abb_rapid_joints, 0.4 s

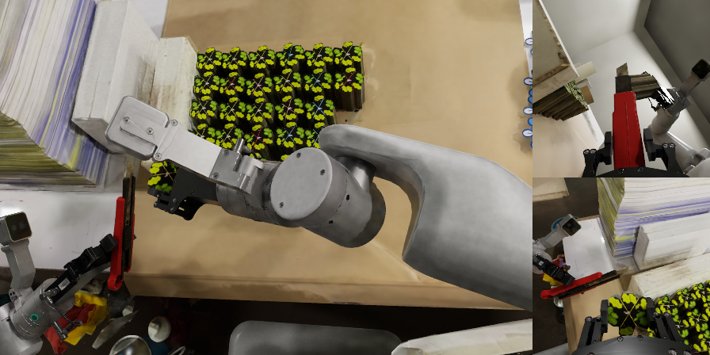R joints 83 56 -79 -132 88 35 -1, 331 60 216, 27 83 -49, 96 -28 6, 42. L joints 47 48 -5 -111 -96 22 -59, 267 179 114, 54 -79 30, -41 7 91, 37. Camera 152 -195 708, 32 25 -91, 7 -97 -24
T_ROB_R: MoveAbsJ [83.2,56.3,-79.1,-131.5,88.1,35.0,-0.8], vmax, fine, tool0;
T_ROB_R: g_MoveTo 42.1;
T_ROB_L: MoveAbsJ [47.0,47.9,-5.3,-111.3,-96.5,22.5,-58.9], vmax, fine, tool0;
T_ROB_L: g_MoveTo 37.4;

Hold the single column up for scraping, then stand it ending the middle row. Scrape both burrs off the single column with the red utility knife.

T_ROB_R: MoveAbsJ [83.3,55.9,-78.6,-131.7,87.4,34.9,0.0], vmax, fine, tool0;
T_ROB_R: g_MoveTo 0.0;
T_ROB_L: MoveAbsJ [47.0,47.6,-4.6,-111.6,-97.6,23.5,-58.9], vmax, fine, tool0;
T_ROB_L: g_MoveTo 0.0;
